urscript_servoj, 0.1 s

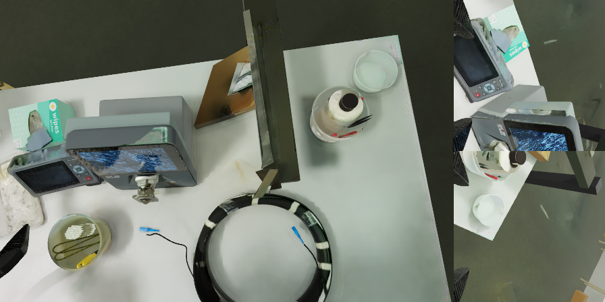R joints 54 -54 -51 -138 -43 32 17, 419 -381 262, 80 27 -54, 48 -83 30, 92. L joints 33 7 61 -139 1 44 -76, 263 454 209, 76 -29 -59, -36 -93 0, 92. Camera 284 -1 840, 14 7 -99, 0 -100 -7
servoj([0.9509, -0.9478, -0.8889, -2.4022, -0.7509, 0.5586, 0.2927]) # right
rq_move(0) # right
servoj([0.5749, 0.1244, 1.0688, -2.4245, 0.0142, 0.7757, -1.3325]) # left
rq_move(0) # left

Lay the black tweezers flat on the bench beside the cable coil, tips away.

servoj([1.0736, -1.0701, -0.8858, -2.4275, -0.9389, 0.5232, 0.1118]) # right
